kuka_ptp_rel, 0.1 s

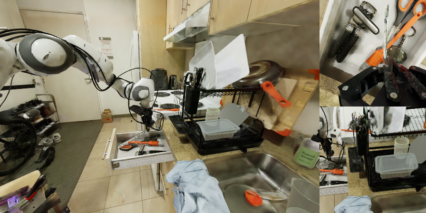R joints 10 41 -9 -88 6 126 10, 691 28 -11, -6 -3 -100, 17 99 -4, 5. Camera 203 -505 432, 71 61 -35, 66 -75 1

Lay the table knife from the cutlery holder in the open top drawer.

PTP_REL {A1 -0.24, A2 1.29, A3 0.41, A4 -0.35, A5 0.00, A6 1.64, A7 -0.06}
GRIP(0.0)
